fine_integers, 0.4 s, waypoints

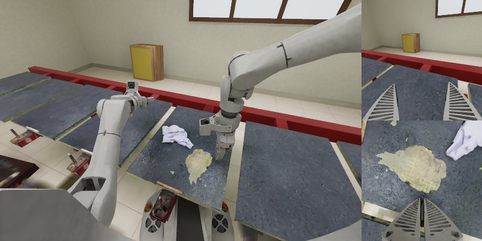R 172 -134 25, 0 0 -100, 100 -6 0, 6. L 513 259 125, 90 5 -43, 4 -100 -3, 119. Base. Camera -232 24 557, 78 1 -62, 0 -100 -1
17221,-13383,2547,22840,21542,35,605,51261,25896,12546,-26164,-236,-16470,11864,0,0,0

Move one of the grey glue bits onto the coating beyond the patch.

25382,-15743,3285,22938,21493,57,74,51249,25897,12530,-26164,-235,-16469,11864,-9,0,-1
